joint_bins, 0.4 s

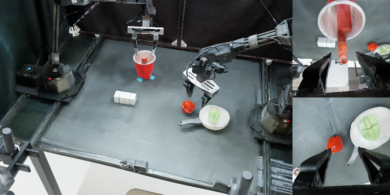R joints 1 0 29 -2 61 129, -7 -145 82, 3 -2 -100, -59 -81 -1, 62. L joints 36 14 -1 -25 89 -66, 132 106 162, -46 -9 -88, 22 -97 -2, 58. Camera -858 -157 931, 68 18 -71, 25 -97 0

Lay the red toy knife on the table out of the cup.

125 133 122 130 128 134 234 124 130 133 129 122 132 219
